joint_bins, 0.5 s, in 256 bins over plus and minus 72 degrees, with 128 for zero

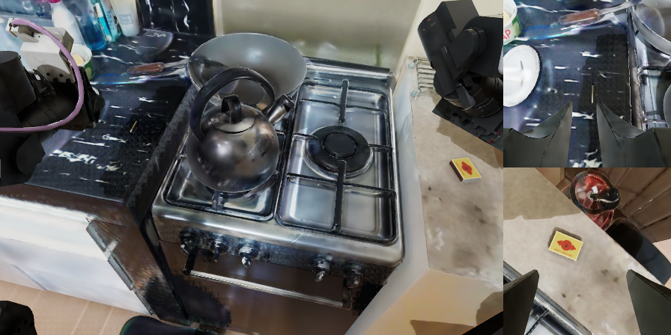R joints 10 94 71 -48 52 56, 347 -364 135, 33 -74 -59, -85 -50 16, 87. L joints 4 80 32 33 9 3, 410 312 136, 96 -9 -25, -10 -100 -1, 24. Camera -77 -4 549, 63 4 -77, 4 -100 -2

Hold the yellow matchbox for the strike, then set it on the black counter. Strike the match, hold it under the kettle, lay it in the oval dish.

128 159 143 110 141 175 255 125 168 124 185 128 126 70
